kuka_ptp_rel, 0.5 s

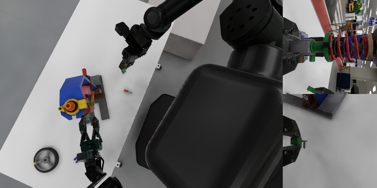R joints -34 -67 73 -104 -135 12 -33, 354 -224 79, 24 33 -91, -46 -79 -41, 15. L joints 1 32 -32 -76 21 -24 -30, 408 70 132, 56 -81 -20, -82 -57 0, 26. Camera 161 16 958, 7 -16 -98, -93 -38 0

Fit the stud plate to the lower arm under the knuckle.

R: PTP_REL {A1 9.46, A2 2.83, A3 0.52, A4 -2.01, A5 5.03, A6 -14.81, A7 19.94}
R: GRIP(0.0)
L: GRIP(0.0)
